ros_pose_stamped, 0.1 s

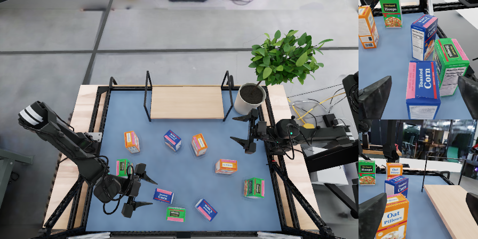R 33 -218 202, 20 98 -2, 97 -20 11, 80. L -221 119 162, -19 -88 -44, -98 22 -1, 67. Camera -253 14 920, 41 0 -91, 0 -100 0
right_pose: {position: {x: 0.0333, y: -0.2185, z: 0.2019}, orientation: {x: -0.526, y: -0.481, z: -0.568, w: 0.412}}
right_gripper: {position: 0.0798}
left_pose: {position: {x: -0.2205, y: 0.1190, z: 0.1619}, orientation: {x: 0.530, y: -0.663, z: 0.333, w: 0.411}}
left_gripper: {position: 0.0669}

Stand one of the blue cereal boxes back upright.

left_pose: {position: {x: -0.2209, y: 0.1118, z: 0.1510}, orientation: {x: 0.531, y: -0.662, z: 0.334, w: 0.410}}
left_gripper: {position: 0.0657}
